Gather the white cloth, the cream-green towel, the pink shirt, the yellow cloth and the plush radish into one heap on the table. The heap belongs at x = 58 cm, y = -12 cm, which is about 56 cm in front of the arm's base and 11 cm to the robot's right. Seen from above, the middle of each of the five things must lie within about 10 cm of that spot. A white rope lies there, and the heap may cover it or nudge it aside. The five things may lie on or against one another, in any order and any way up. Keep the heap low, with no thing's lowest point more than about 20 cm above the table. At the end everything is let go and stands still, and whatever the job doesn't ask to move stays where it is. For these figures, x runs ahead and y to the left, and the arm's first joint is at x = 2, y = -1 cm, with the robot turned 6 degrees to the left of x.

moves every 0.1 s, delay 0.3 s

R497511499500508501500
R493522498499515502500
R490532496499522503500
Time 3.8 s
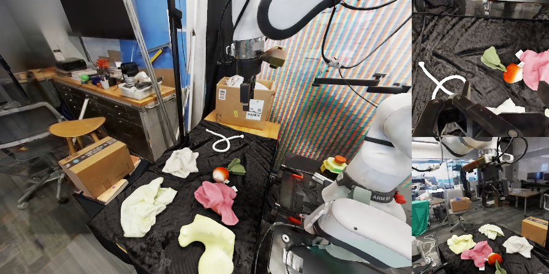C535 R545555383518598507462514408088e636459325

R487538496499525503500
R487540496499527504500
R486540496499528504500
R486539496500528504500
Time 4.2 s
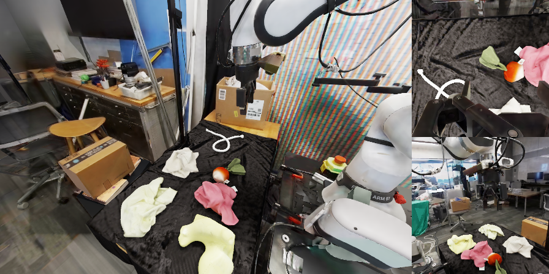C535 R544560382518598505450513414088e634459326

R486538496500528504500
R486537495500528504500
R487537495501528504500
R487537495501528504500
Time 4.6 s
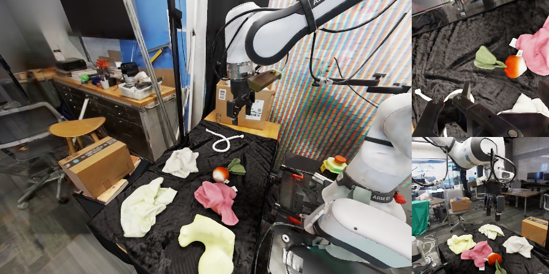C535 R540571381516599500429511430088e628459330

R487537495501528504500
R487537495501528504500
R488537495501528504500
R488538495501528504500
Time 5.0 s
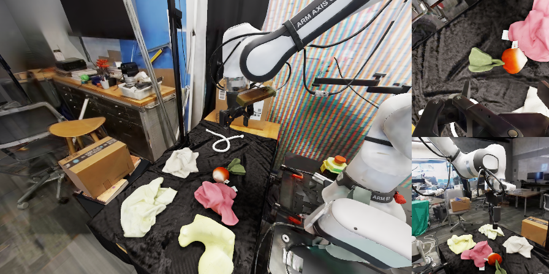C535 R537581380513599497414510449088e623460333

R488538495501528504500
R487538495501528504500
R487538495501528503500
R487537495502527503500
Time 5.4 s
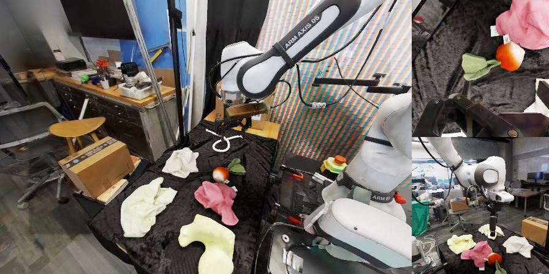C535 R533593379508600496403507477088e616461337

R487538495502527503500
R488536495502526503500
R490532496502523502500
R491527496502519501500
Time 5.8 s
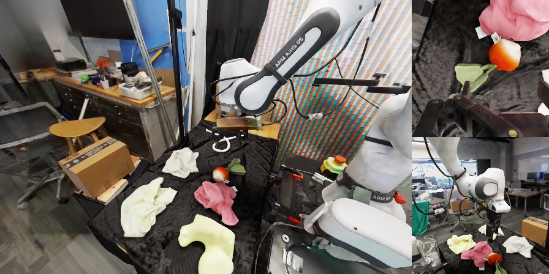C535 R530604378504600496400504504088e609464341

R493517498502513501500
R494513499502511501500
R494511501503509501500
R494510501503509501500
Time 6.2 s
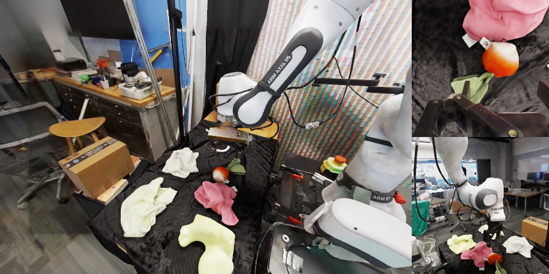C535 R527614377501600497403502526088e603466345

R495511501502508500500
R495511501502508500500
R495511502502508500500
R494511502502508501500
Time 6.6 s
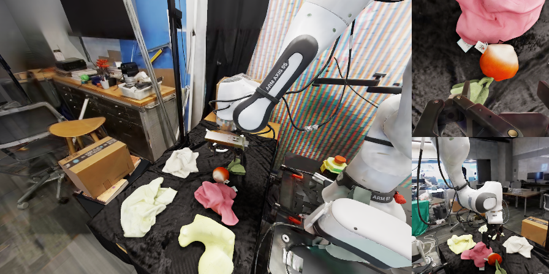C535 R526617376501600498406501535088e600468346

R494508502502505501500
R495505502502503500500
R496502503
R496501503
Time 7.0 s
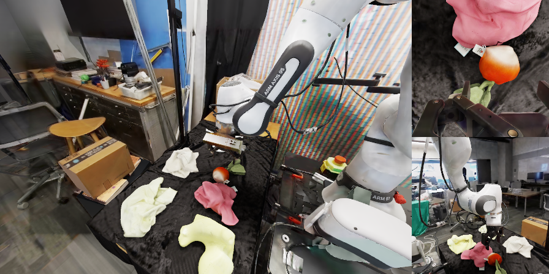C535 R526620375500600498409501541088e598469347

R497501503
R498501503
R498501503
R498501502
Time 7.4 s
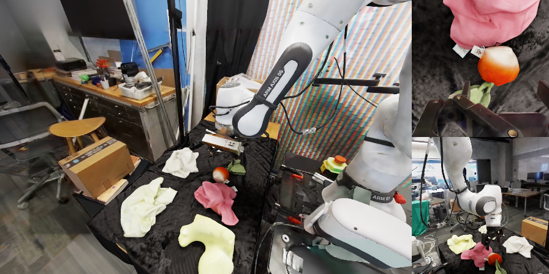C535 R525620375500600499409501542088e597469347

R497501502
R498501501
hold
hold
hold
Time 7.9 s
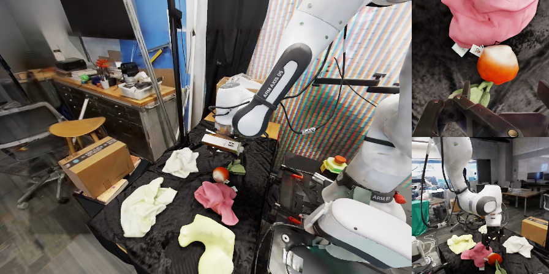C535 R525620376500600499410501543088e597470347

R498515500
R497530499
R498531499
R498538499
R497537500
R496535501
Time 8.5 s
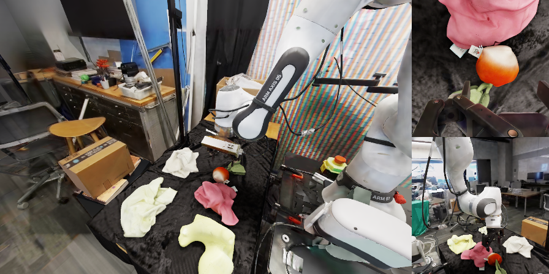C535 R525624376500600500410500543088e594471348

R497525501
R497521501
R497517501
R497515501
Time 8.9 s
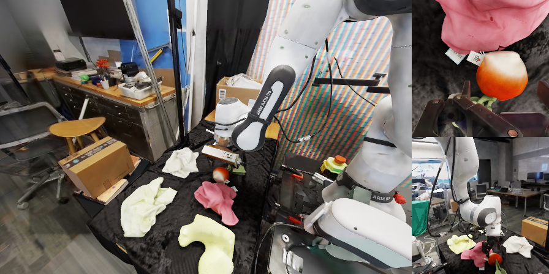C535 R525633375501600500410501543088e588476351

R498514501
R498512501
R499511501
R499510501
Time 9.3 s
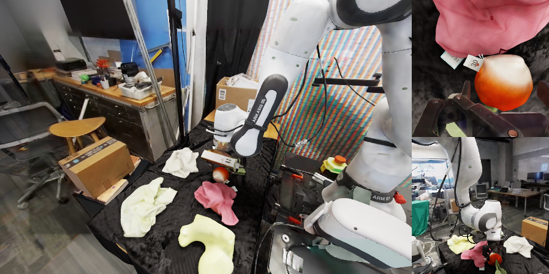C535 R525640376501600500410501543088e583481353

R499510500
R499509500
R499506500
R499503500
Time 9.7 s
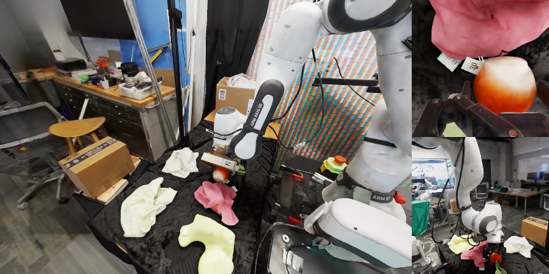C535 R524643376501600500410501543088e581483354

hold
hold
hold
hold
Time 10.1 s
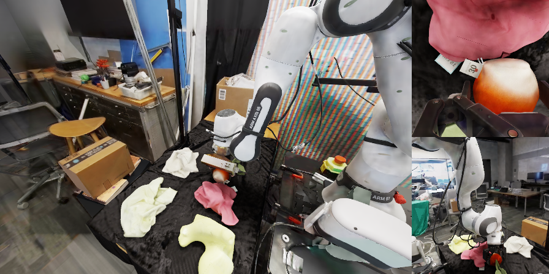C535 R524645376501600500410501543088e579484354

hold
R500500500500500500460
R500500500500500500460
R500500500500500500460
R501500500500500500460
R501500500500500500460
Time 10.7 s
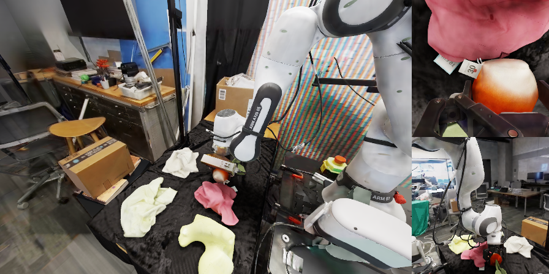C535 R524645376500600500410500543085e579484354

R501500500500500500460
R501500500500500500460
hold
hold
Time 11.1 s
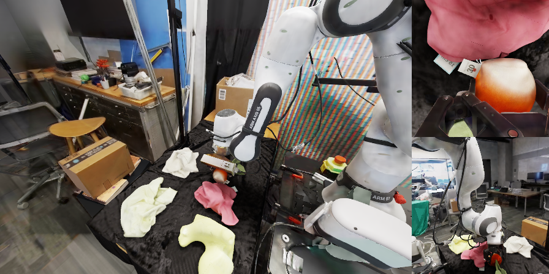C535 R524645376500600500410500543074e579484354

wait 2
R502498507
R503496514
R506489526
R507483535
R507483530
R508474527
R508466521498498499490
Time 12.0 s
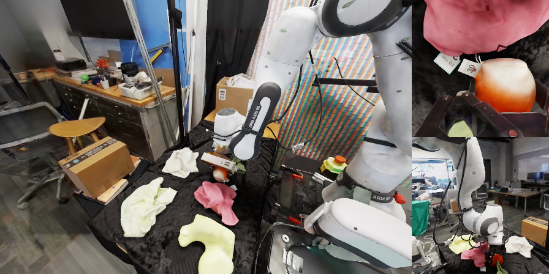C535 R524644379500600501410500544074e580484355

R506457515498497498490
R505450511498497498490
R505460504498497499490
R505472498497498499490
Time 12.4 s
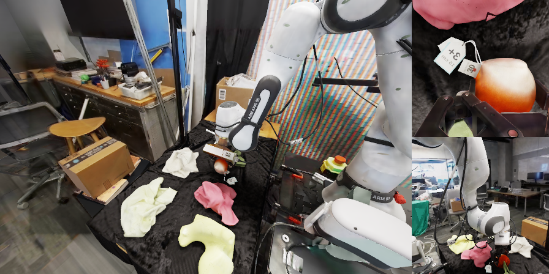C535 R526640389499600502411498545074e584482357

R507484494497498499490
R508492493496498498490
R507494493496498498490
R506494494497498499490
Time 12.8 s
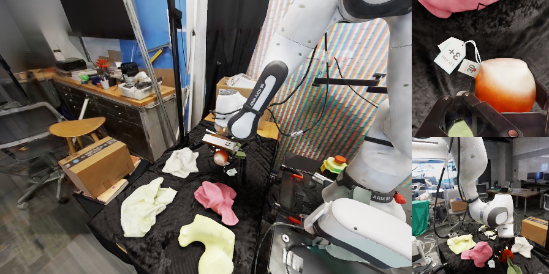C535 R525630392499600503411498545074e589477356

R505493494497498499490
R505493494497498499490
R505493494497498499490
R505493495497498499490
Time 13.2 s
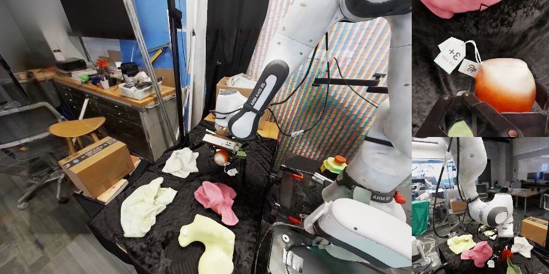C535 R526630392499600503411498545074e590476355

R505493495497498499490
R505493496497498499490
R505493496497499500490
R504494496
R504494496
R504494496
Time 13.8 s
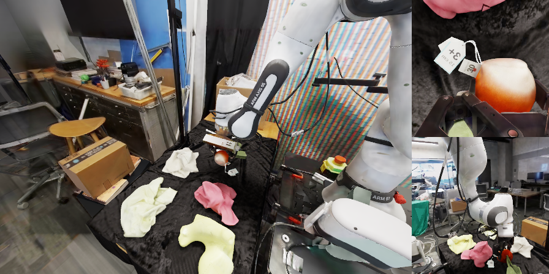C535 R526630392500600502410499544074e590476355

R504494496
R503494496
R503494497
R503495498
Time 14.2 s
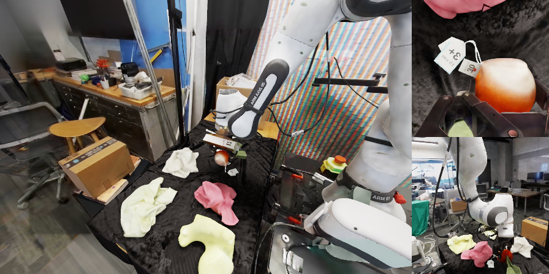C535 R526630392500600502410499544074e590476356

R502497498
R502498498
R501499498
R501498499
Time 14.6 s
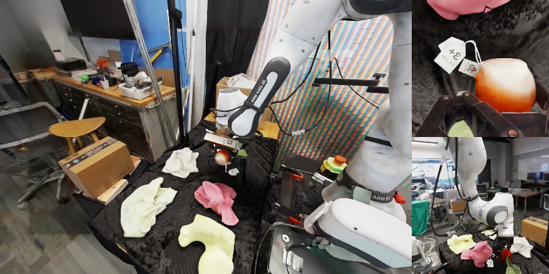C535 R527629391499600500410499544074e591476356

R501498499
R504498502500491499490
R506497506500483499490
R509496509500477499490
R510496512500474499490
R511496513500473499490
R511496512500472499490
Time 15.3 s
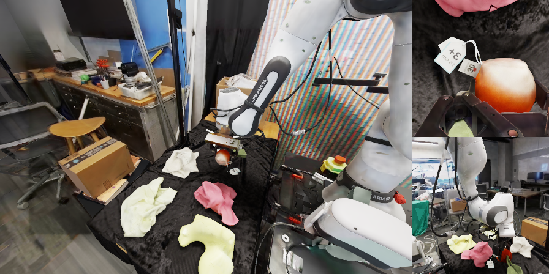C535 R527629391500600500406500535074e592475356

R511497511500472499490
R510497511501471499490
R510497511501471499490
R510497511501471499490
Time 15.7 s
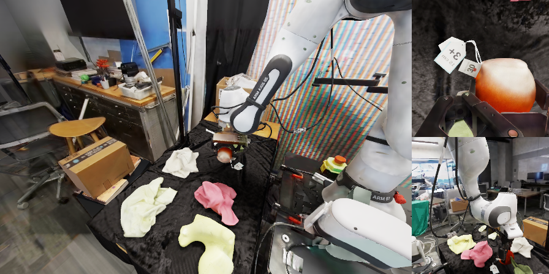C535 R530628395500600499401500512074e594475358

R510497511501472500490
R510497512500472500490
R510497512501471500490
R510498513501471499490
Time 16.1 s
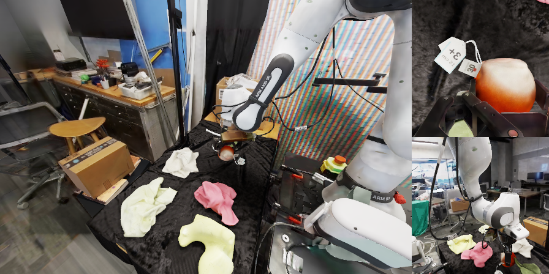C535 R532628398500600499402500480074e596475361

R510498512501471499490
R509498511501472499490
R509498511501472499490
R509499512501471499490
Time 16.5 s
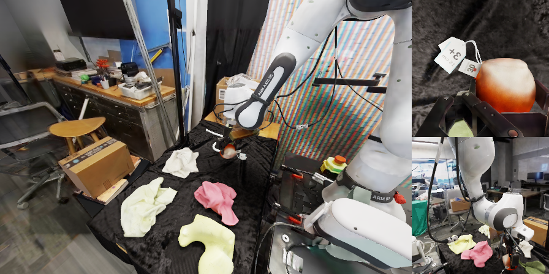C535 R535627402500600499411499454074e599475363

R510499512500471500490
R510500512500471500490
R509501513501472500490
R509503513501472499490
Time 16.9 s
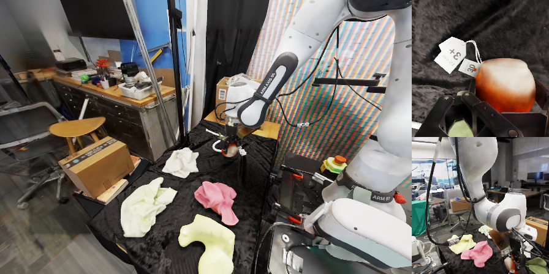C535 R538627404500600499426500433074e601475365

R507505511501471499490
R506507511500471500490
R505510510500471500490
R504512510500472500490
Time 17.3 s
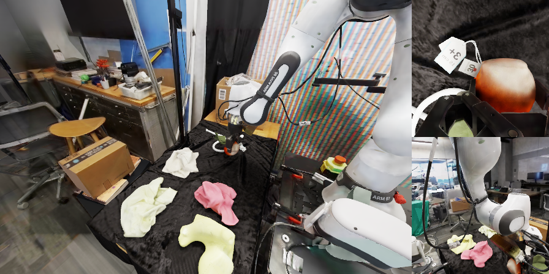C535 R541627408500600500450500413074e604474367

R503515510500472500490
R500516509500472501490
R497518509500471501490
R495518510500471502490
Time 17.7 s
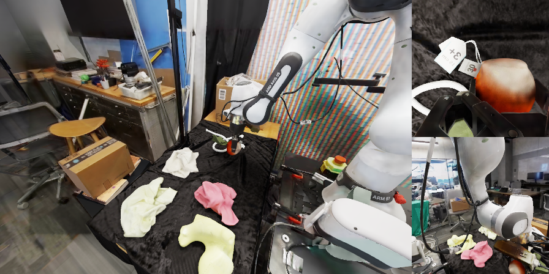C535 R545628411501600500477500403073e606475369

R492519510500472502490
R491520509500472503490
R490521508500472503490
R489521507500472503490
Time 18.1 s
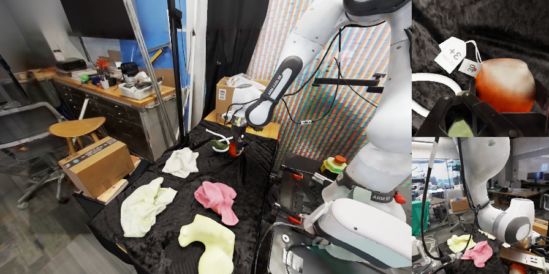C535 R547631412503600499506499400073e607477373

R489521507500480503490
R488521506500488504490
R488517506500494504490
R489516507501497504490
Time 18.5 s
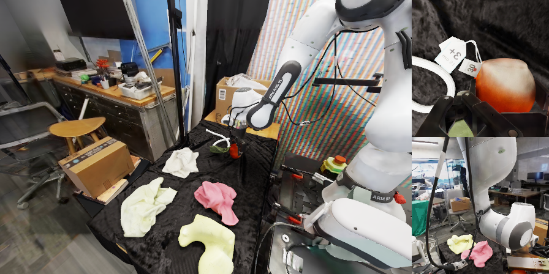C535 R548635412504600499532498405073e607480377

R490516508501498503490
R491516508501498503490
R491517507501499503490
R491517507502499503490
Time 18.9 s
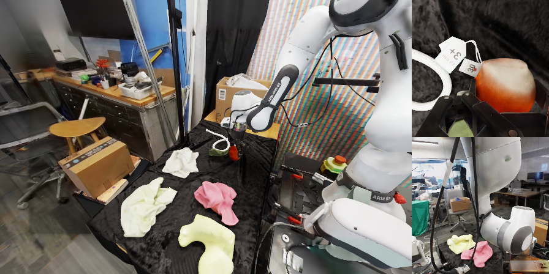C535 R547639412503600499539498408073e606482379

R491517507502499502490
R491515506
R490512506
R489509506502500502490
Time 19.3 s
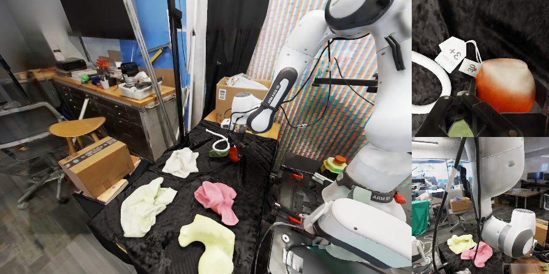C535 R547641412502600498539497408073e605484381

R490508506502500502490
R490508506502500502490
R491508505502500502490
R491508505
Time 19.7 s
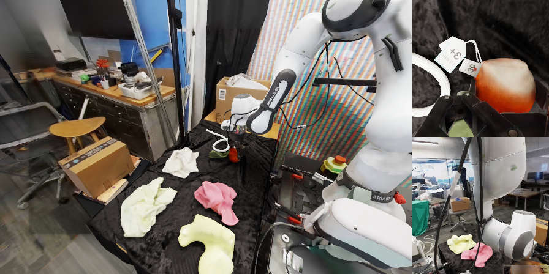C535 R547643413502600498540497408073e605485382

R491508505
R491508505502500502490
R491508505502500502490
R492507504
R494505503
R497503502
R499502501
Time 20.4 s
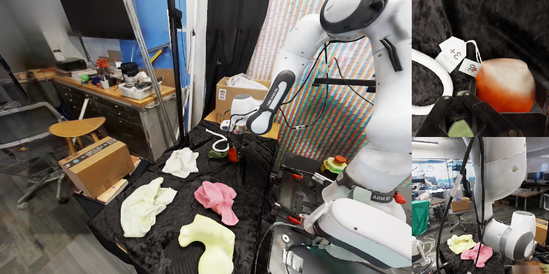C535 R546643413502600499541499409073e604486382

hold
hold
hold
R500500500500501500515
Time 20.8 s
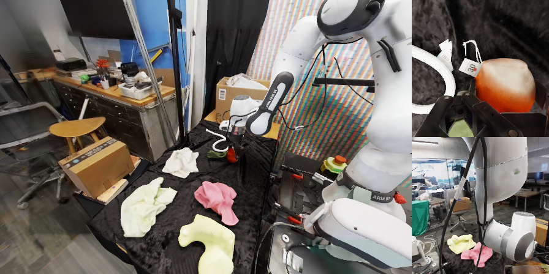C535 R545644414501600500541500409073e603487383

R500499500500501500515
R500497500500501500515
R500495500500500500509
R500487500
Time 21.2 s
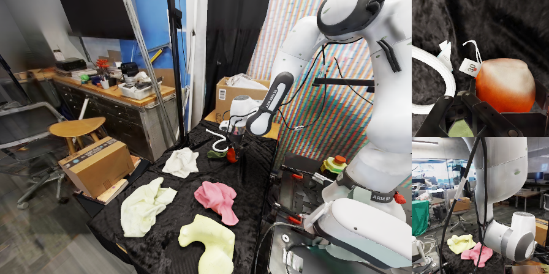C535 R545644414501600500540500408076e603487383

R500481500
R500466499
R501453497
R493440490499496499500
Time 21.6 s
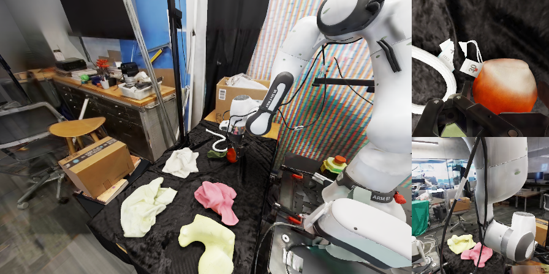C535 R545644414500600500540500408088e603486382

R486432481499491498500
R479445473499489497500
R476460469499488497500
R475476468499487497500
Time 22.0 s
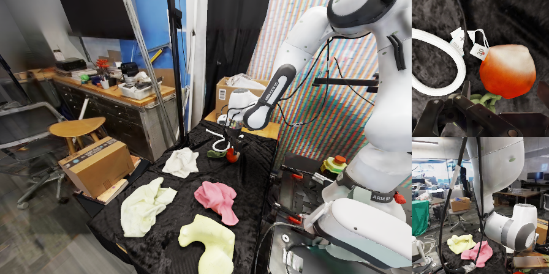C535 R541637415498600501539501408088e606483380

R484487476498490497500
R480492478498490497500
R475493479498490497500
R467494477498489498500
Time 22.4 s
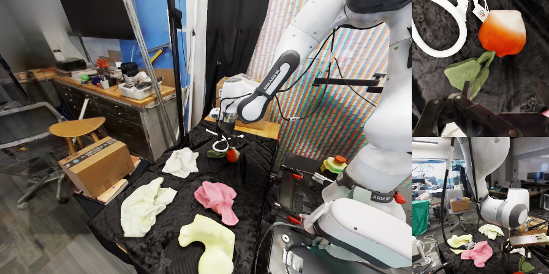C535 R529623407498600502549502413088e606477372

R474496481498491498500
R472497480498490498500
R470498480498489498500
R465498478498488497500
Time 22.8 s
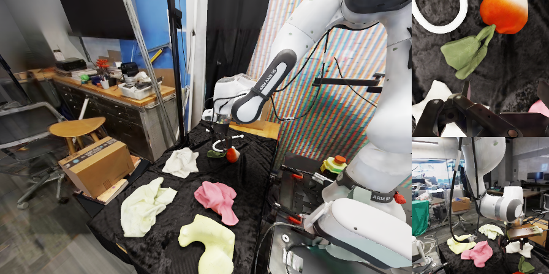C535 R522622402499600502555502416088e603477371

R472498483498490497500
R470498483498490498500
R468497482499489498500
R464497480499488498500
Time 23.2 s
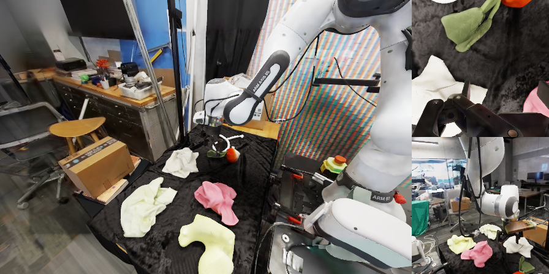C535 R512622396498600501561502421088e598480371

R472497483499490497500
R470497482499489497500
R468497482499488498500
R463497480499488498500
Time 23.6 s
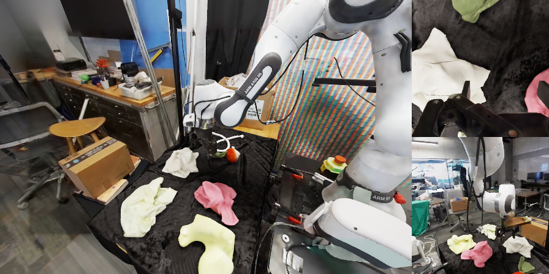C535 R501622389498600501568502427088e593483371

R471497484498490498500
R470497483498490498500
R467497483498489498500
R463497481499487498500
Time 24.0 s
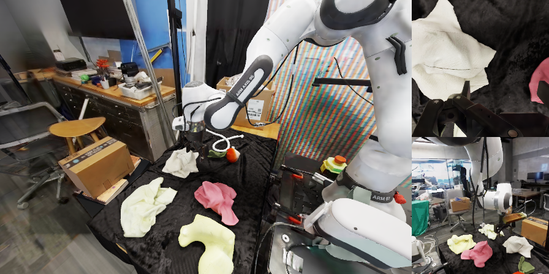C535 R491621384498600501574502433088e587487371

R470497484499489497500
R469497482499489497500
R466497482498489498500
R461496480498488498500
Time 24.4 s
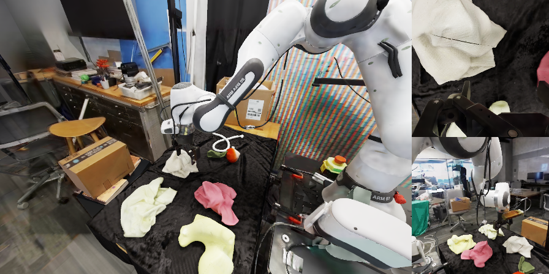C535 R481621378498600501579502439088e582492370

R470496485498490498500
R468496484498490498500
R466496483499489498500
R463496482499488498500
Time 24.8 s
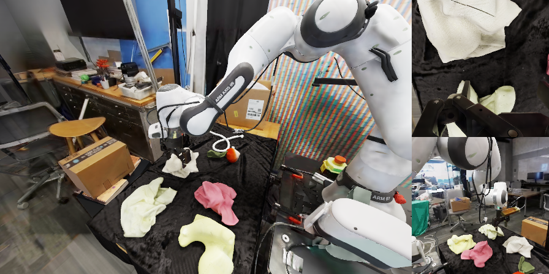C535 R471621372499600501584502446088e576497368

R469496484498490498500
R472497486498491498500
R476497490498492498500
R478496492498492498500
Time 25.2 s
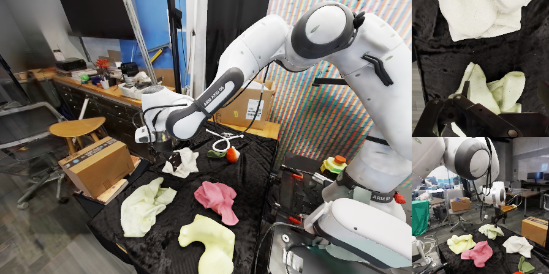C535 R462621367499600502588502453088e571502366

R481496493498493498500
R484495494498493498500
R487495496498494498500
R490495497498495498500
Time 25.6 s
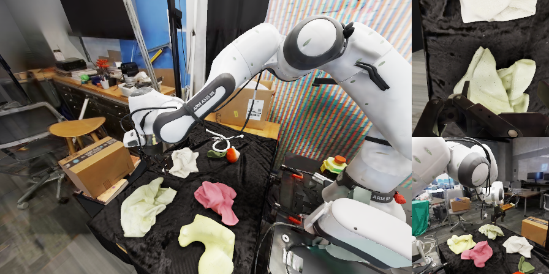C535 R454621362499600502591502459088e565509362

R491495497498495498500
R492495497498495498500
R492495497498495498500
R495495498498495498500
